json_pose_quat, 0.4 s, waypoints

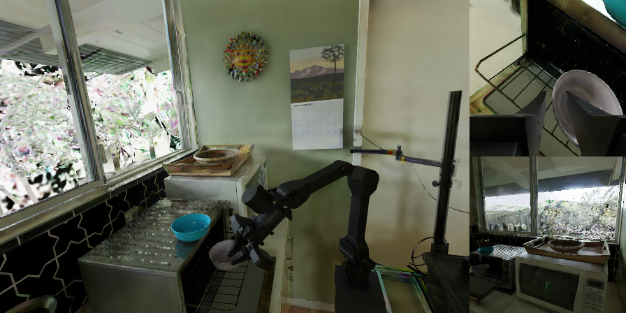R 348 245 198, 63 36 -69, 66 -71 23, 24. Camera 103 763 624, 38 -90 -22, -93 -37 -7
{"arm": {"position": [0.348, 0.245, 0.198], "rotation": [0.039, -0.838, -0.376, -0.393], "gripper": 0.024}}

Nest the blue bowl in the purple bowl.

{"arm": {"position": [0.326, 0.232, 0.287], "rotation": [0.050, -0.817, -0.384, -0.428]}}
